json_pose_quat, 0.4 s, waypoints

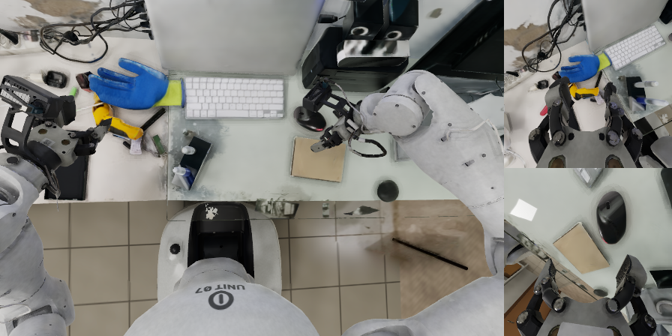R 417 -274 87, -5 22 -97, 72 -67 -19, 116. L 425 255 203, 74 -33 -59, -44 -90 -4, 59. Camera 298 2 733, 4 -12 -99, -1 -99 12
{"right": {"position": [0.417, -0.274, 0.087], "rotation": [0.113, -0.912, -0.393, -0.020], "gripper": 0.116}, "left": {"position": [0.425, 0.255, 0.203], "rotation": [0.085, 0.866, -0.209, 0.447], "gripper": 0.059}}

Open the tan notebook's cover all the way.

{"right": {"position": [0.395, -0.306, 0.095], "rotation": [0.242, -0.945, -0.214, -0.046]}, "left": {"position": [0.406, 0.194, 0.200], "rotation": [0.079, 0.894, -0.280, 0.340], "gripper": 0.058}}
